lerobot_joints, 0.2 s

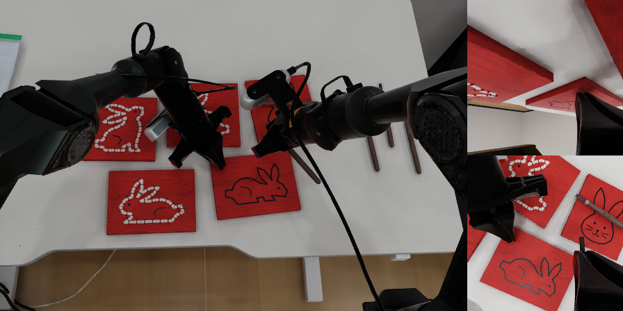R joints 22 118 -46 -15 -1 2, 341 -163 103, 33 14 -93, 55 -84 7, 7. L joints -33 162 -121 -40 66 -58, 314 -62 26, -44 -47 -76, 74 -67 -1, 0. Camera 0 -5 851, 37 -10 -92, -4 -100 9
{"right_j1.pos": 22.0, "right_j2.pos": 117.9, "right_j3.pos": -46.0, "right_j4.pos": -14.9, "right_j5.pos": -1.5, "right_j6.pos": 2.3, "right_grip.pos": 7, "left_j1.pos": -33.4, "left_j2.pos": 162.4, "left_j3.pos": -121.1, "left_j4.pos": -40.0, "left_j5.pos": 65.8, "left_j6.pos": -58.5, "left_grip.pos": 0}

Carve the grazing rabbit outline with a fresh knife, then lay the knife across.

{"right_j1.pos": 21.7, "right_j2.pos": 119.8, "right_j3.pos": -46.9, "right_j4.pos": -16.3, "right_j5.pos": -7.1, "right_j6.pos": -8.7, "right_grip.pos": 0, "left_j1.pos": -33.6, "left_j2.pos": 162.2, "left_j3.pos": -120.3, "left_j4.pos": -39.6, "left_j5.pos": 64.6, "left_j6.pos": -58.6, "left_grip.pos": 0}
